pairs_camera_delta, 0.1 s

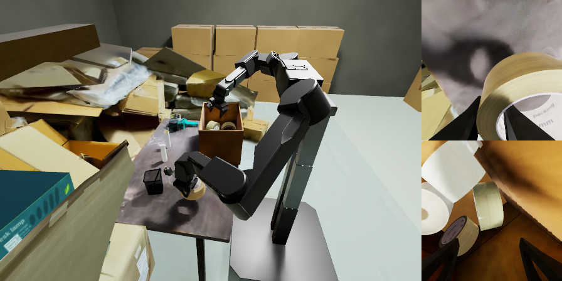R 31 -167 1317, -20 72 67, -75 -55 36, 76. L -99 225 911, 0 82 57, 44 -51 74, 26. Camera 793, 0 -83 -56

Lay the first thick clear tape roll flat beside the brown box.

R: position x=+4 y=+7 z=+8 rotation rx=+0.5 ry=+0.8 rz=-0.8 grip=+1 | L: position x=+1 y=+6 z=+5 rotation rx=-0.4 ry=+0.7 rz=+0.3 grip=-26
